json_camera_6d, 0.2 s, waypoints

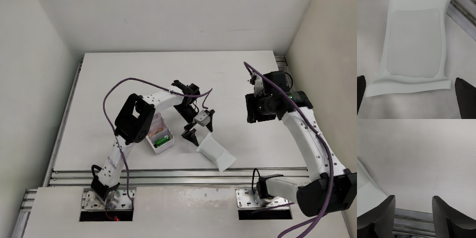R 287 -5 851, -9 2 100, 98 -15 9, 38. L 109 76 959, 65 75 7, -68 62 -39, 89. Camera 939, -1 -50 -86
{"right": {"position": [0.287, -0.005, 0.851], "rotation": [-0.155, -0.988, 0.007, 0.984, -0.153, 0.092], "gripper": 0.038}, "left": {"position": [0.109, 0.076, 0.959], "rotation": [0.336, -0.211, -0.918, -0.677, 0.623, -0.391], "gripper": 0.089}}

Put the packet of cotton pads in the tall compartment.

{"right": {"position": [0.287, -0.005, 0.851], "rotation": [-0.155, -0.988, 0.007, 0.984, -0.153, 0.092], "gripper": 0.038}, "left": {"position": [0.110, 0.078, 0.949], "rotation": [0.270, -0.245, -0.931, -0.710, 0.602, -0.364], "gripper": 0.090}}
